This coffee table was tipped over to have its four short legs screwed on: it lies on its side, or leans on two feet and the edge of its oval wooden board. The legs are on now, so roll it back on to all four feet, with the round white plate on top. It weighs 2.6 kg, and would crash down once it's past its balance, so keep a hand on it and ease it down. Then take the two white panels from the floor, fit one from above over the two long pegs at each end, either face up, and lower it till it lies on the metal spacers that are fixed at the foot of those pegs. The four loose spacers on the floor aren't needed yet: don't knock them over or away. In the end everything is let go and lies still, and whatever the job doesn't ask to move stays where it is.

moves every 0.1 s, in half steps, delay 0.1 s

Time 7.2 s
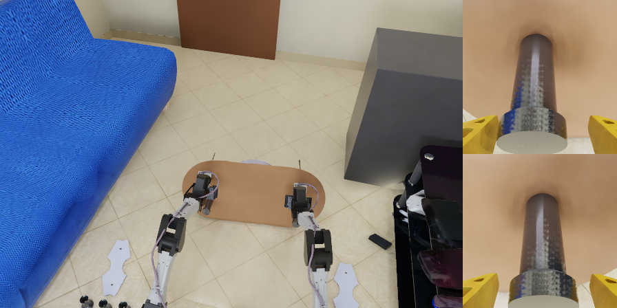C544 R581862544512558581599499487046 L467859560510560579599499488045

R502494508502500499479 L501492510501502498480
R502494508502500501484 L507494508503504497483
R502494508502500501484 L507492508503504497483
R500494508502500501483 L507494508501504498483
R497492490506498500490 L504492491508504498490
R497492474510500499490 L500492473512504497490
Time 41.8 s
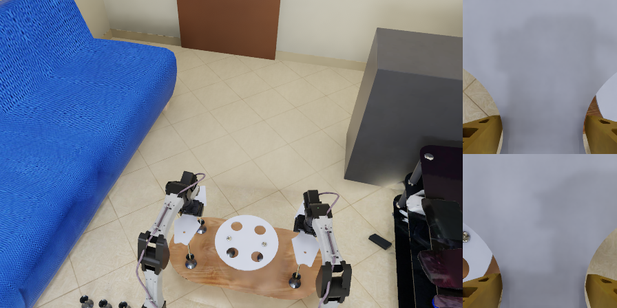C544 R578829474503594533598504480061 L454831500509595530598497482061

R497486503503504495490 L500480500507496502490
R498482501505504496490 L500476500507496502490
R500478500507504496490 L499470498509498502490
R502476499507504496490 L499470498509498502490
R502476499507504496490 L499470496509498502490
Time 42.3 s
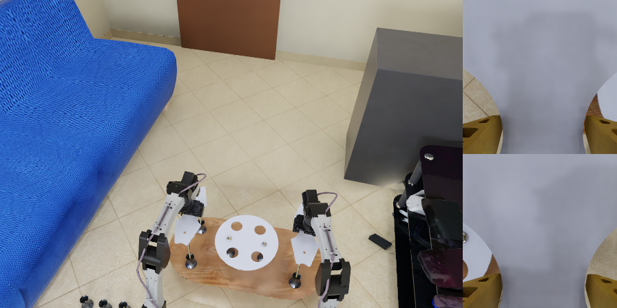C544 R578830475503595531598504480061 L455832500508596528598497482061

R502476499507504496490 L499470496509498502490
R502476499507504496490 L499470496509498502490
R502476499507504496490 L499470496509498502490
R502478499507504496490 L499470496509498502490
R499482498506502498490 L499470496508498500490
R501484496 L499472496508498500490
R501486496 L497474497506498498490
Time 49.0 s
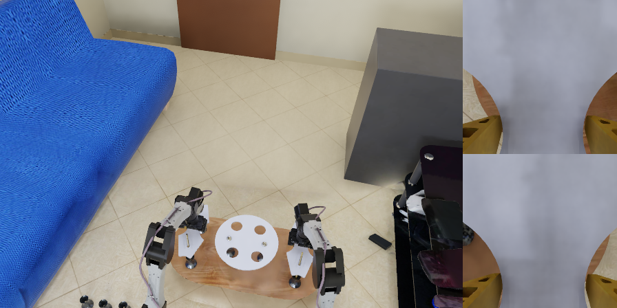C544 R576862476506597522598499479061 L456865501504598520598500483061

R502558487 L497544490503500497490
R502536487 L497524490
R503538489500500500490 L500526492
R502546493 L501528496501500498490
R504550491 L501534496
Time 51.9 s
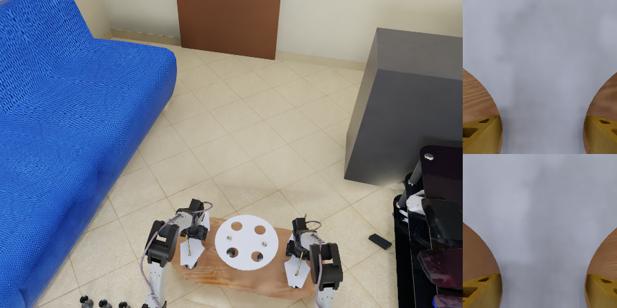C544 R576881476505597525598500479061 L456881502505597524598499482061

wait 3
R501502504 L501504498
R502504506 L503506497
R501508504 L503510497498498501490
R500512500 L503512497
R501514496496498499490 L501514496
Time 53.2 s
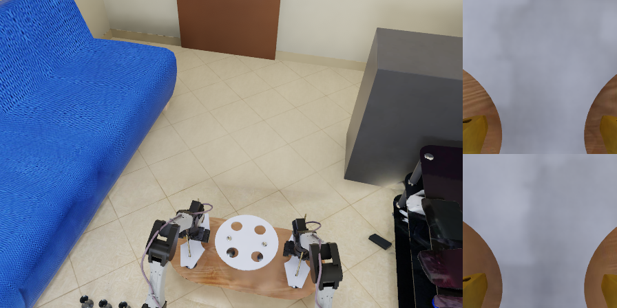C544 R577883477506597526598500479084 L456883501505597523599499483084

R501506498 L501504498
R501506498 L501504496
R500460508511498501506 L504456505510500497506
R499414519526498503506 L508408514523500493506
R526388517532498503500 L484376525531500491500
R554376515534500503500 L463354536534500488500
R578414502521500502500 L439390532525500493500
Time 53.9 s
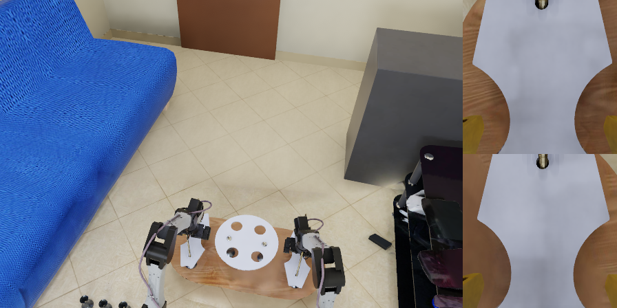C544 R580870479506592538598502478089 L455871504508594533598497483090

R580454487509496504500 L419432528513500496500
R572480477501492504500 L415456523506504498500
R546486480499490504500 L441460519506506498500
R545478483501490504500 L443452525510508499500
R547474484504490505500 L444450529510508499500
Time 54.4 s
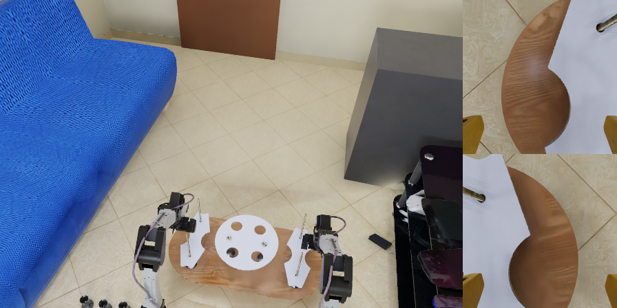C544 R597866477508592540597502476089 L439867506508594534599496486090

R554472484504492505500 L440448530510508499500
R545470489506492505500 L444452529510506499500
R526470495506490505500 L464460525510506499500
R519468501507490504500 L473468520508506498500
R518466503509492504500 L475470520506506498500
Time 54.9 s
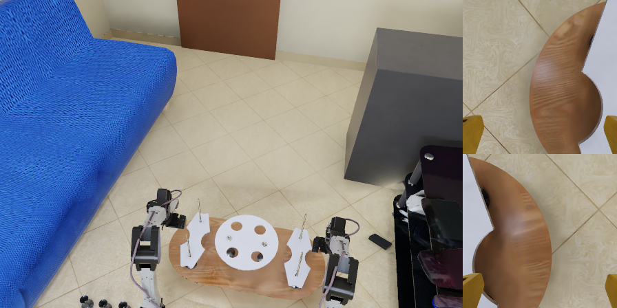C544 R607866473506592537597502477089 L428863509509593536599496485090

R519464507509494504500 L472470519506506498500
R515464508509494504500 L476474519506504500500
R513462509509494504500 L480480516504504501500
R512460513511494503500 L482482516
R514460513511496503500 L480480516
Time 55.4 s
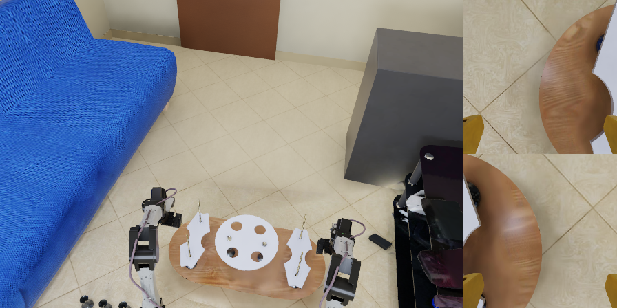C544 R611866472506593537597503478089 L424862510510593537599496484090

R514462513511496503500 L480480516
R508462512509496504500 L486478517
R502464514509496504500 L492480515
R498464515509496504500 L496482514
R498466515509496504500 L495482512
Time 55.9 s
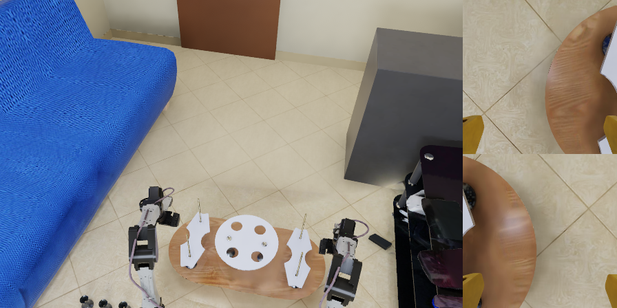C544 R613865471505593538598503478089 L422861511510593537599496483090

R498466515509496502500 L495482512
R500468515509496502500 L495482512
R500468515509496502500 L495482512
R500468515509498502500 L495482512
R500468515509498504500 L497486511
R500468515509498504500 L498492507
R500468515509498504500
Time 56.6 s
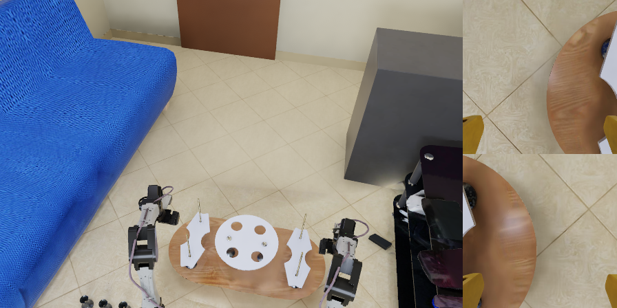C544 R613865471505592538598503479089 L422859512510592538598496483090

R498468515509498504500
R498468515509498504500
R500472513509498502500
R498476509507498502500
R498476509507498502500
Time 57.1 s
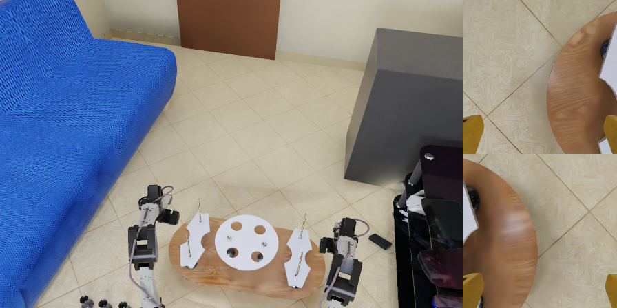C544 R613864472505592539598504479089 L422859512510592538598496483090

R498476509506498500500
R500476508506498500500
R500476508506498500500
R500476508506498500500
R500476508506498500500
R500476508506498500500
R500478506506498500500
R499484504
R499492502
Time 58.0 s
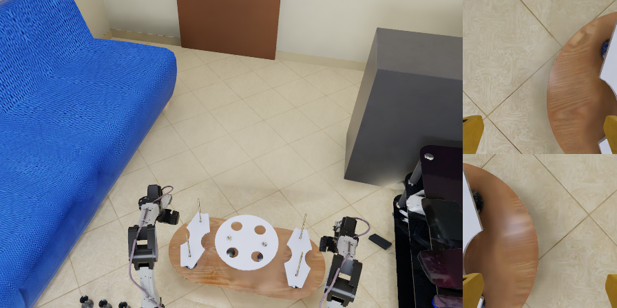C544 R613861473504591541598504480089 L422859512510592538598496483090

hold
hold
hold
hold
hold
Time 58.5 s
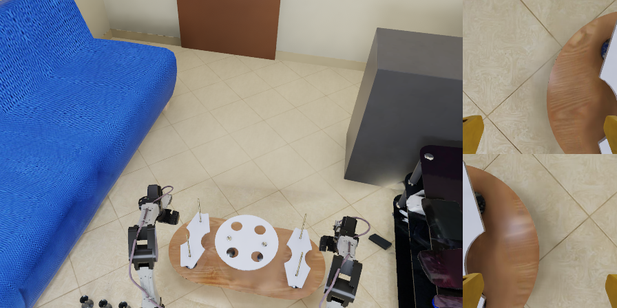C544 R613861473504591541598505480089 L422859512510592538598496483090

hold
hold
hold
hold
hold
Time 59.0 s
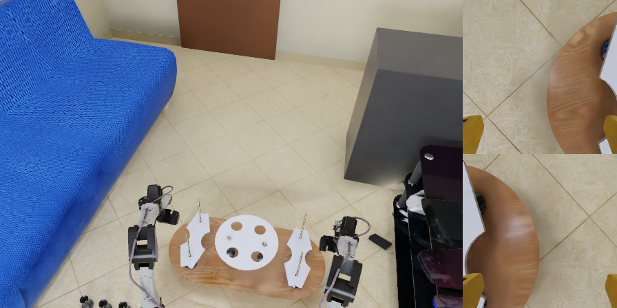C544 R613861473504591541598505480089 L422859512510592538598496483090

hold
hold
hold
hold
hold
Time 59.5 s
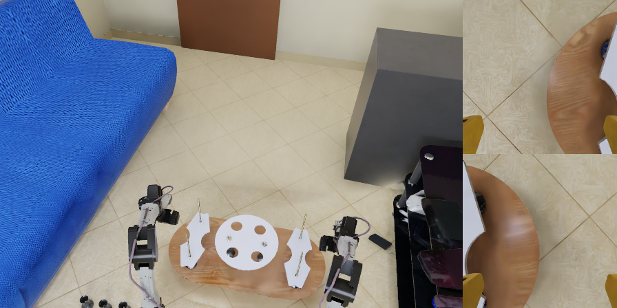C544 R613861473504591541598505480089 L422859512510592538598496483090

done
